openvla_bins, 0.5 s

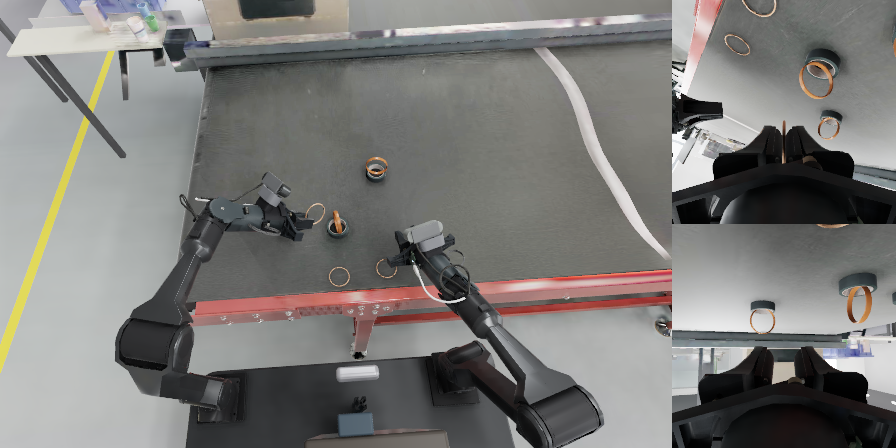R 174 25 895, -31 -50 81, -94 32 -16, 18. L -73 -8 865, 74 3 68, -59 -47 66, 2. Camera 936, -2 -48 -87

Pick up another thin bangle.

127 143 151 92 142 121 56 84 118 149 152 114 148 0
